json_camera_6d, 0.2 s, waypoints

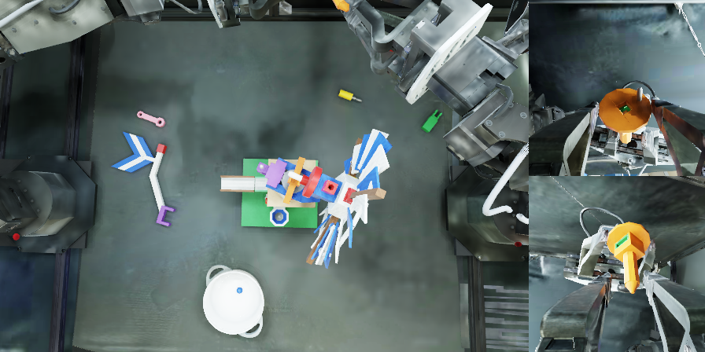R 81 -165 304, -63 -74 21, 30 2 96, 27. L 44 -219 320, 98 -18 -6, -8 -11 -99, 47. Camera 694, -2 -9 -100
{"right": {"position": [0.081, -0.165, 0.304], "rotation": [0.714, -0.668, -0.209, 0.296, 0.017, 0.955], "gripper": 0.027}, "left": {"position": [0.044, -0.219, 0.320], "rotation": [-0.169, -0.978, 0.125, -0.077, -0.113, -0.991], "gripper": 0.047}}

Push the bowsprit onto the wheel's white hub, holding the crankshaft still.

{"right": {"position": [0.077, -0.173, 0.310], "rotation": [0.718, -0.661, -0.217, 0.305, 0.019, 0.952], "gripper": 0.027}, "left": {"position": [0.044, -0.219, 0.320], "rotation": [-0.169, -0.978, 0.125, -0.077, -0.113, -0.991], "gripper": 0.003}}
